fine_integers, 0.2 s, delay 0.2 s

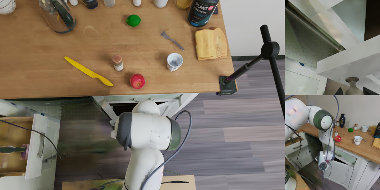R 402 118 231, 39 65 -66, 22 -76 -62, 29. Camera 241 -32 1456, 30 -3 -95, -4 -100 2
40219,11797,23089,-23590,-818,-5911,2881

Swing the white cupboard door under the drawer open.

33497,8666,23227,-23534,-3375,-3846,0
